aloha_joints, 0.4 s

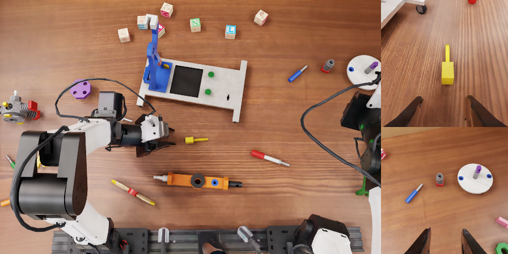R joints -17 55 48 -31 -1 -1, 298 -340 236, 75 -23 -62, -29 -96 0, 27. L joints -3 104 40 -16 59 77, 270 94 40, 6 -87 -50, -100 -7 1, 36. Camera 37 35 886, 30 0 -95, -1 -100 -1
[-0.046, 1.820, 0.705, -0.288, 1.029, 1.348, 0.39, -0.305, 0.957, 0.842, -0.549, -0.010, -0.009, 0.28]

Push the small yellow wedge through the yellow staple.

[-0.070, 1.826, 0.685, -0.217, 1.019, 1.295, 0.40, -0.306, 0.961, 0.842, -0.548, -0.008, -0.007, 0.28]
